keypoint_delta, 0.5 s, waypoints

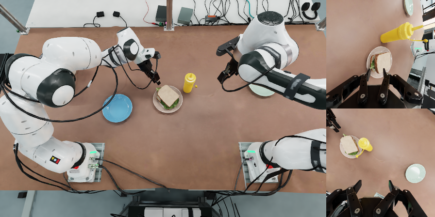R 308 723 402, 0 100 0, 86 0 51, 88. L -56 917 488, 44 81 -39, 56 -58 -59, 45. Camera 1042, -2 95 32, 100 2 0

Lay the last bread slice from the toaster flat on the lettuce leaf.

R500500500496500498504500502 L479393530479527513462513524
